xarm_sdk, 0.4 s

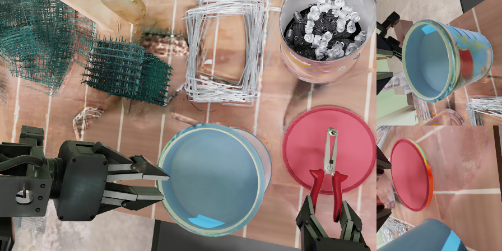R 189 -229 103, 66 19 -73, 1 97 25, 53. L 214 10 295, -3 -66 -75, 97 -19 13, 22. Camera 296 -152 703, 0 29 -96, 13 -95 -29
right.set_servo_cartesian([189.4, -229.0, 102.8, 160.9, 39.6, 167.3])
right.set_gripper_position(420)
left.set_servo_cartesian([214.2, 9.9, 295.0, 170.0, 40.7, 72.5])
left.set_gripper_position(177)

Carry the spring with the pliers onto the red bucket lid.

right.set_servo_cartesian([188.2, -233.7, 86.2, 166.3, 43.0, 173.2])
right.set_gripper_position(331)
left.set_servo_cartesian([214.3, 10.1, 295.1, 170.1, 40.8, 72.5])
left.set_gripper_position(183)
